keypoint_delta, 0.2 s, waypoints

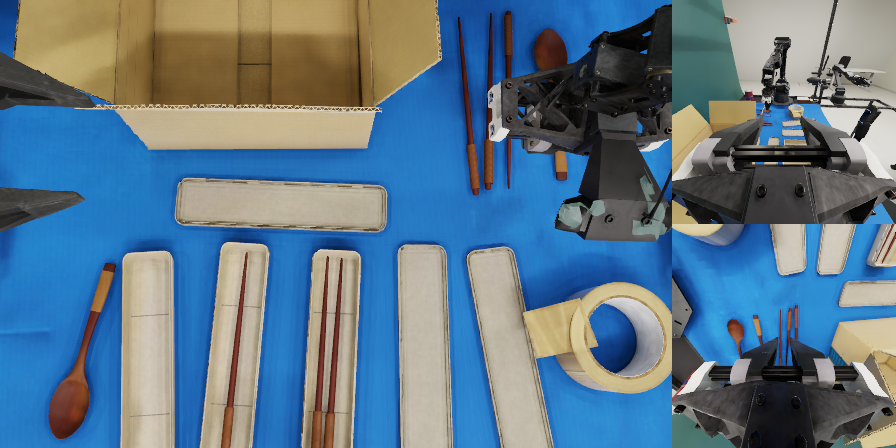R 213 576 211, -9 99 4, -100 -9 2, 15. L -166 383 134, 100 1 -2, -2 -3 -100, 61. Camera 681, 2 98 21, 100 -2 0

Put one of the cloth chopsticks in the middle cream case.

R501504529508500501499500500 L500500500500500500500500500
